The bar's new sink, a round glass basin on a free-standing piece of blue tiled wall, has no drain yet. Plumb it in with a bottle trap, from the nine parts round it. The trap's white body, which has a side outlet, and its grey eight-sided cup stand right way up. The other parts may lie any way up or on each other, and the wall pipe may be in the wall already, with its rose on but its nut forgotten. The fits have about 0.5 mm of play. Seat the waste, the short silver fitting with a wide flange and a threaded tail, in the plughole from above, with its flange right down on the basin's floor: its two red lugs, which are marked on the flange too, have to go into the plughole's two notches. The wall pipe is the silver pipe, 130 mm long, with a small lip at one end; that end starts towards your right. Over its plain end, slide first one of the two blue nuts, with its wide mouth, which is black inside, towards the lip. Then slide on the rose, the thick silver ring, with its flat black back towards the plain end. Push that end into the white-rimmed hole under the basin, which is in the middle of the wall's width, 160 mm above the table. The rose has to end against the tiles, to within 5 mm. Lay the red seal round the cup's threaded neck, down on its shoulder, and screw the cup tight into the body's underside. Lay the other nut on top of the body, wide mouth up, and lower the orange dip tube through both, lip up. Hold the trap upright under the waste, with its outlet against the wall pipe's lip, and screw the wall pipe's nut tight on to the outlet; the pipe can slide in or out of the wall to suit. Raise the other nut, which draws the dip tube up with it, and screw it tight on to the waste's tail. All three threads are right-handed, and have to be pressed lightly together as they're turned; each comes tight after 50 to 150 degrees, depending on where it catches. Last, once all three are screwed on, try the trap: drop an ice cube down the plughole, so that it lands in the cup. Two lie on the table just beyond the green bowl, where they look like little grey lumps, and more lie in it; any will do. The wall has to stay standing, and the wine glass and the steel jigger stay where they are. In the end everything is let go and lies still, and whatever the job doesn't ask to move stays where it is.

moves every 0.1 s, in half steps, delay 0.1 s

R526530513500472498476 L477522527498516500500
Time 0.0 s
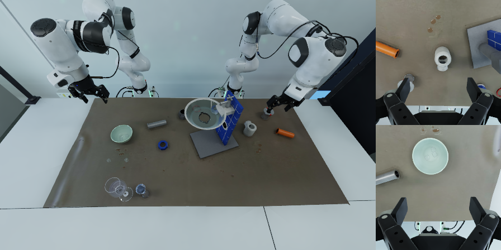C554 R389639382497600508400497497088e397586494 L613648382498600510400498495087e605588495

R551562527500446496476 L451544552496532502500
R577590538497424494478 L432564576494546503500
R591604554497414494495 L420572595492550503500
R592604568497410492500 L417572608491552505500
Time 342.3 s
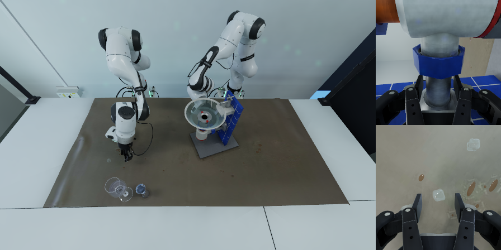C554 R408712344473594480441500581050e409602464 L546682378546514412494599513050e580591496

L509500505
L513500507
L517500506
L519500506
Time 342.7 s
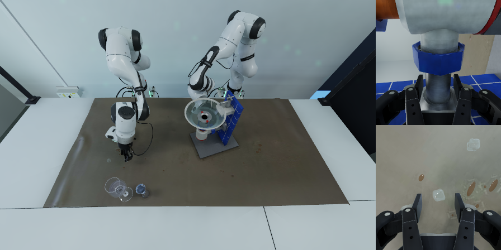C554 R408712344473594480441500581050e409602464 L547682379546514412495599513050e581591496

L521498504
L522498502
L522498502
L518500500
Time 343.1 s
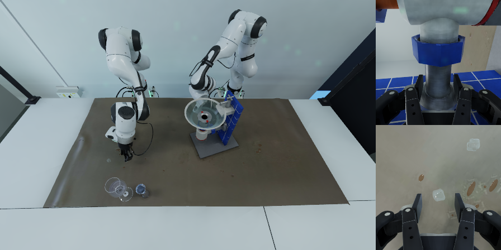C554 R408712344473594480441500581050e409602464 L549682380546514412495599513050e583590497

L514500498
L512502499
L512502497
L512502497
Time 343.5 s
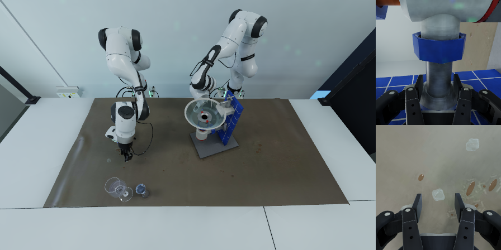C554 R408712345473594480441500581050e409601464 L550682380545514412495599512050e583590498

L512502497
L512502497
L512502497
R500518498 L501502494
R498536496 L491502491
R495554494 L480500498
R493566489500502502500 L468498504
R490556485 L453494529
R492540483 L438490555
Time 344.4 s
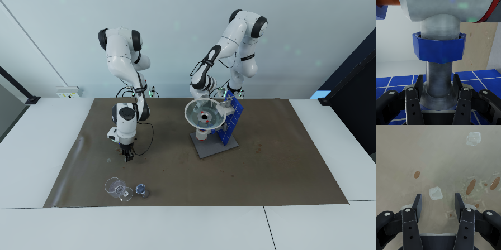C554 R408717346473594480440500580050e409602464 L549682380545514412494599513050e583590498

R494524481 L426486577
R494514481 L423480589
R494510481 L426480595
R494510481 L432480598
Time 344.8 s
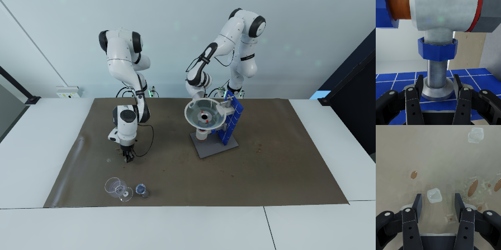C554 R408720346473594481441500580050e410603462 L542681389545514412493599512050e582590500

R496510482 L450484576501498494500
R498510482 L452488576503498494500
R498508486 L454492574503496494500
R499504492 L452494574503496494500
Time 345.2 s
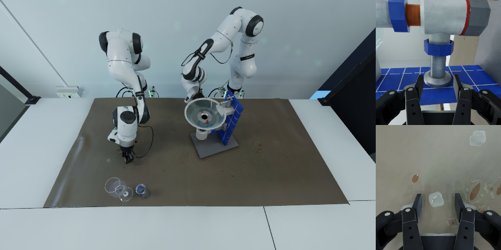C554 R407721345472594480441500581050e410604461 L535679399545513412492599511050e581590503

L458492559503498494500
L460492553503498494500
R500496504 L463494546504496496500
R500496504 L465494546506496495500
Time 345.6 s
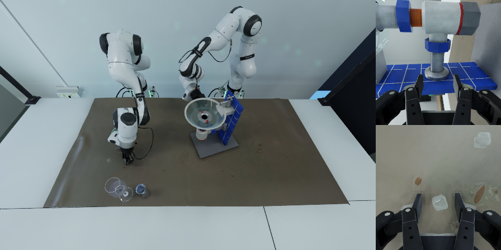C554 R407722343472594480441500581050e410605460 L531679406545513411493599511050e580590504

R500496504 L463494544506496495500
R500496504 L464494540503496494500
R500496504 L466496538503496494500
R501496506 L468498536503496494500
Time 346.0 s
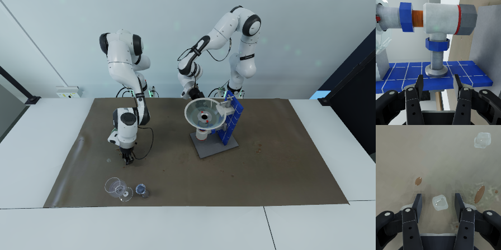C554 R407722343472594480441500581050e410605460 L528678410545513412492599511050e580590505

R501496506 L468500536505498493500
R501496506 L468500536505498493500
R501496506 L471500531505496493500
R501496506 L475500527503496494500
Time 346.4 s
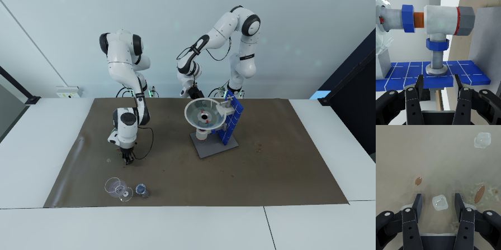C554 R407722343472594480441500581050e410605460 L527678412544513411492599511050e580590506

R499496506 L476500523503496494500
R499496506 L478502521505496493500
R499498506 L478502521505496493500
R499500506 L478502521505496493500
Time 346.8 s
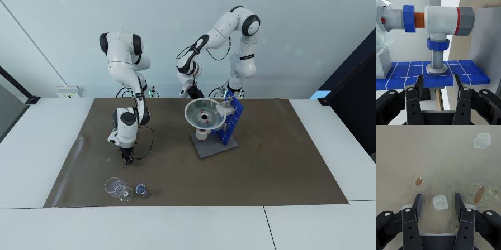C554 R407721343472594480441500581050e410605460 L527678413545513412492599511050e579590506

R501502506 L478502517503498494500
R500502504 L483504510
R500502504 L490508503
L498510498
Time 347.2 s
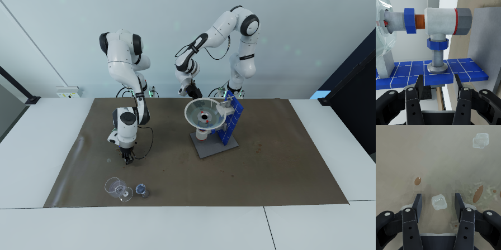C554 R407721344472594480441499581050e410605460 L524677415545514412494599513050e579590506

L502508496
L502502496
hold
L504496498
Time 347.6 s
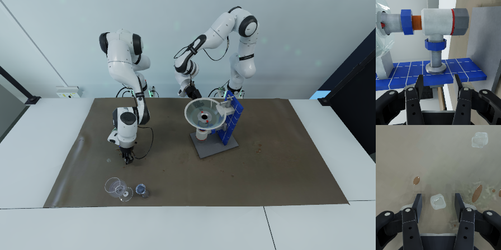C554 R407721344472594481441499581050e410605460 L523678415546513412496599513050e577591506

L504496498
L504498500
L504498500
L504498500
L504498500
L504498500
L504498500
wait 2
R500500500500500500460
R500500498500500500460
R500500498500500500460
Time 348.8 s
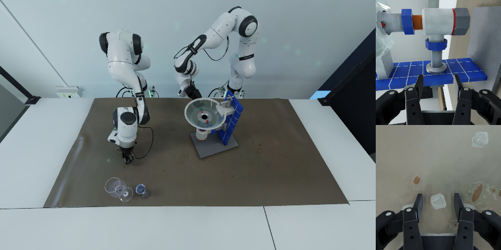C554 R407721344472594481441499581040e410605460 L524678415546513412495599513050e577591506

R500500498500500500468
R500500498500500500481
R500500498500500500481
R500500498500500500481
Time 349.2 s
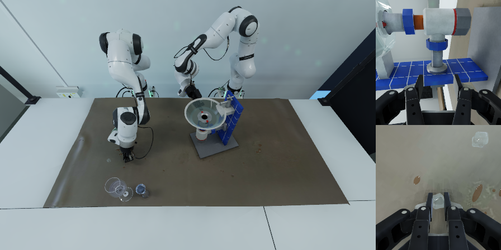C554 R407721344472594481441499581019e410605460 L524678415546513412495599512050e577590506

hold
hold
hold
hold
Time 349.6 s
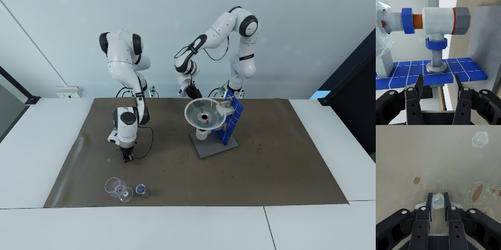C554 R407721344472594481441499581019e410605460 L524678415546513412495599513050e577590506

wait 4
R500472500
R502442500
R515412512502494500490
R529392525504486500490
R549382545506476497490
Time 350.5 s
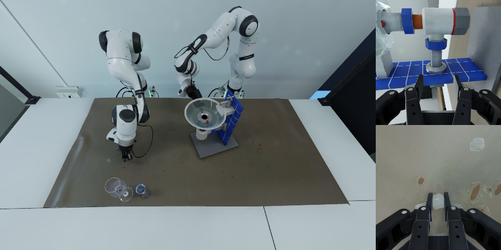C554 R408714343472594480441500581019e410602463 L524678415546514412495599513050e577590506

R563380559506470497490
R570384573508468495490
R576388582509466495490
R576392584509466495490
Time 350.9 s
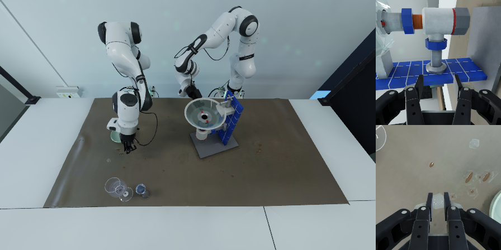C554 R417695348475594477431499572019e408596473 L524678415546514412495599513050e577590506

R578394584509466493490
R580396584509466491490
R579398582509464491490
R579398582509464491490
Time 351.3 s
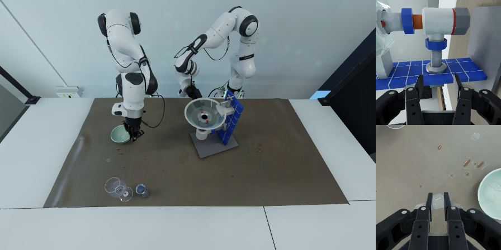C554 R428678357479594475420498560019e406590485 L524678415546514412495599513050e577590506

R581398580507464491490
R581396580507464491490
R583394577507464493490
R583392573507464493490
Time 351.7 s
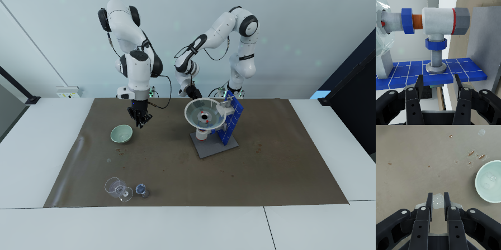C554 R439661367484595473411498545019e404587495 L524678415546514412495599513050e577590506

R584390569507464491490
R586392567507464491490
R586392565507462491490
R587394563507462493490
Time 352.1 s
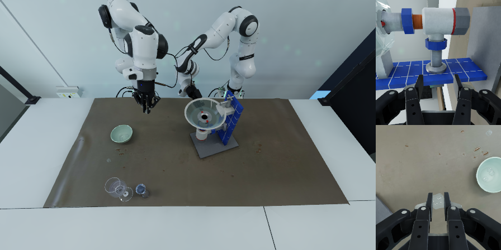C554 R450644377489595471405498530019e403585502 L524678415546514412495599513050e577590506

R589394561505462493490
R596416546505464493490
R600436529505466493490
R586462517505472493490
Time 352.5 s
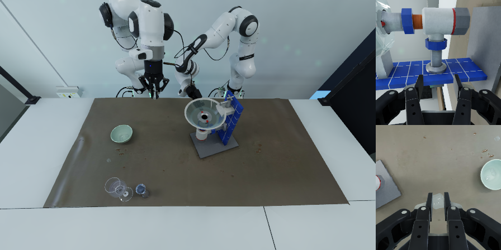C554 R461628385494595469401498514019e403585505 L524678415546514412495599513050e577590506

R592486496507472493490
R600504479507474493490
R609512470508472495490
R619516463508472495490
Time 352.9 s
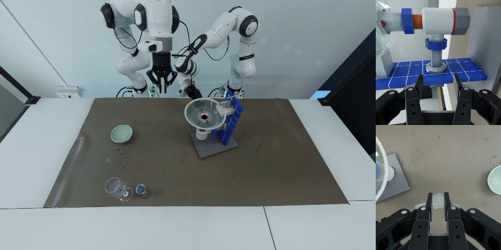C554 R472623386498595467400498502019e405585503 L524678415546514412495599513050e577590506

R622516460506472495490
R622514458503472494490
R620512459504472496490
R620510457502472496490
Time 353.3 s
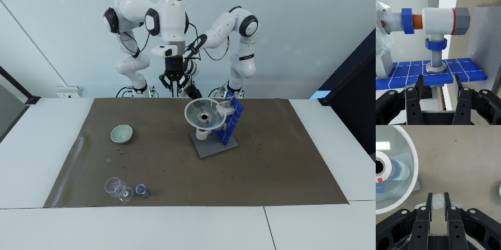C554 R486625382502595468400499491019e412588495 L524678415546514412495599513050e577590506

R618510457502472496490
R618512455500472498490
R616514455500472498490
R612514455500474500490
